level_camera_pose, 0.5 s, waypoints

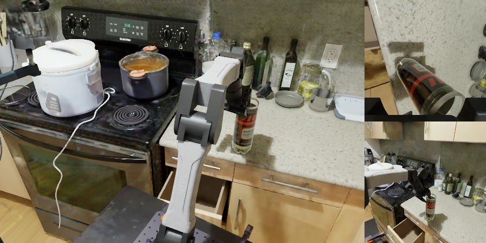R 217 545 833, 19 87 45, 36 -49 80, 39. Camera 1189, 0 58 82, 100 0 0
R554636458519587545536451580039

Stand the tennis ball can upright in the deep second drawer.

R551635451515592535538462584014
